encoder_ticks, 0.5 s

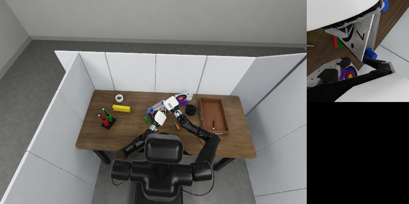R joints -46 -31 49 -23 -66 26 36, 508 -61 201, 52 16 -84, 64 57 51, 28, tips -5 117 183, -5 164 178, -14 122 115, -33 124 111, -52 127 109. L joints -16 8 -44 -22 119 5 -38, 464 15 142, 76 17 -63, 52 -74 42, 18, tips 9 124 178, 7 161 174, 17 124 115, 36 124 110, 55 128 108. Camera -186 30 1253, 57 1 -82, 1 -100 -1
1519,1697,2608,1781,1296,2342,2458,28,-5,117,183,-5,164,178,-14,122,115,-33,124,111,-52,127,109,1861,2139,1544,1797,3401,2100,1616,18,9,124,178,7,161,174,17,124,115,36,124,110,55,128,108

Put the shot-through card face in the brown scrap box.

1491,1824,2402,1943,1499,2287,2577,28,-5,117,183,-5,163,178,-14,122,115,-33,124,111,-52,127,109,1861,2139,1544,1797,3401,2100,1616,0,9,124,178,7,161,174,17,124,115,36,124,110,55,128,108
